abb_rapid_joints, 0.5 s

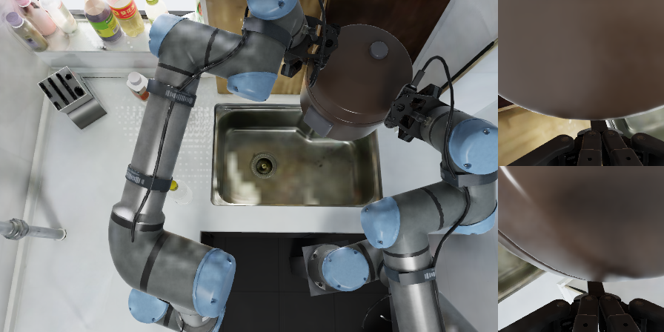R joints -82 -52 -104 -81 79 -54, 346 -416 499, 57 -13 -81, 67 -49 55, 0. L joints -118 -108 -49 -96 76 94, 497 -205 500, 14 -34 -93, -81 51 -30, 0. Camera 66 -12 1256, 25 -4 -97, -15 -99 0
T_ROB_R: MoveAbsJ [-82.1,-52.1,-103.6,-80.6,78.6,-54.0], vmax, fine, tool0;
T_ROB_R: g_MoveTo 0.1;
T_ROB_L: MoveAbsJ [-117.7,-108.3,-48.7,-96.1,76.3,93.5], vmax, fine, tool0;
T_ROB_L: g_MoveTo 0.3;

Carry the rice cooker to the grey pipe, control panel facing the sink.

T_ROB_R: MoveAbsJ [-79.3,-54.8,-101.7,-79.2,79.7,-54.9], vmax, fine, tool0;
T_ROB_R: g_MoveTo 0.4;
T_ROB_L: MoveAbsJ [-115.3,-105.7,-50.7,-95.9,76.0,92.4], vmax, fine, tool0;
